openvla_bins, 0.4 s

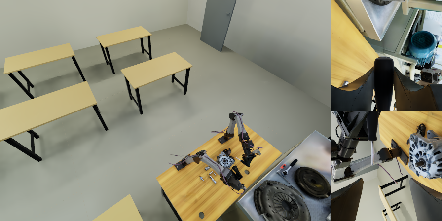R 595 516 1337, 76 -7 65, -38 76 52, 71. L 758 498 1412, 23 95 -21, 4 -23 -97, 26. Camera 1641, 0 -65 -76

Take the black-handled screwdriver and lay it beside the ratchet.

106 142 124 103 129 142 255 163 119 134 135 120 107 0
